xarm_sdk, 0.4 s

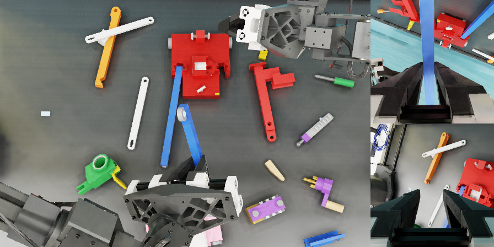R 174 -62 196, 36 79 -50, 31 -61 -73, 27. L -37 -17 165, 71 -27 -65, -1 92 -39, 11. Camera -149 -10 780, 27 2 -96, 3 -100 -1
right.set_servo_cartesian([173.6, -62.3, 195.6, -124.4, -27.3, -7.0])
right.set_gripper_position(410)
left.set_servo_cartesian([-36.9, -17.4, 165.1, -149.3, 40.5, -158.4])
left.set_gripper_position(173)

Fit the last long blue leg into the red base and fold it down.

right.set_servo_cartesian([122.0, -47.4, 245.2, -122.9, -10.8, -15.8])
right.set_gripper_position(421)
left.set_servo_cartesian([-54.9, -12.8, 193.8, -156.5, 52.9, -178.0])
left.set_gripper_position(0)
